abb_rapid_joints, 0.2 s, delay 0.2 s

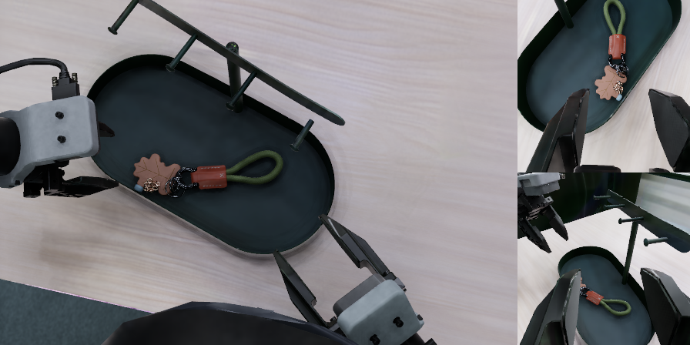R joints -2 -49 47 -35 19 -4 -4, 184 -8 206, 62 76 -18, 77 -63 0, 42. L joints -8 59 -5 0 -13 11 -64, 226 196 116, 22 -62 -75, -94 -35 1, 45. Camera 114 16 807, 19 5 -98, 25 -97 0
T_ROB_R: MoveAbsJ [-2.1,-49.2,46.6,-35.1,19.1,-4.4,-4.5], vmax, fine, tool0;
T_ROB_R: g_MoveTo 41.8;
T_ROB_L: MoveAbsJ [-7.7,59.5,-4.7,0.2,-13.3,11.5,-64.4], vmax, fine, tool0;
T_ROB_L: g_MoveTo 44.5;

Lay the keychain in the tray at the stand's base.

Stop;
